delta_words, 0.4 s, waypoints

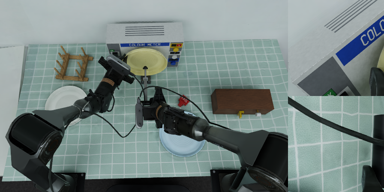R 16 753 281, -25 79 55, -1 -57 82, 18. L -91 691 445, 33 21 92, 79 47 -39, 2. Camera 858, -2 92 38, 100 2 0

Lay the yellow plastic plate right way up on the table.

R left 2 down 25 near 12 tipnear 3 close 18 L left 49 up 24 near 7 tipaway 1 tipright 1 close 2
